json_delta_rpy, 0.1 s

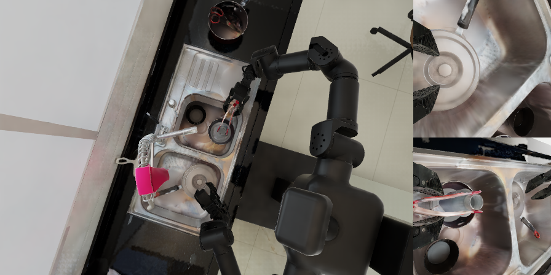R 322 -315 218, 12 67 -73, 98 -18 0, 32. L 341 80 159, 43 -31 -85, -57 -82 0, 50. Camera 374 -100 1532, 2 -5 -100, -95 -30 0

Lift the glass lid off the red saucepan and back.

{"right": {"position": {"x": 1.4, "y": 0.2, "z": 27.1}, "rotation": {"roll": 0.0, "pitch": -0.2, "yaw": 0.0}, "grip": 0.00}, "left": {"grip": 0.52}}
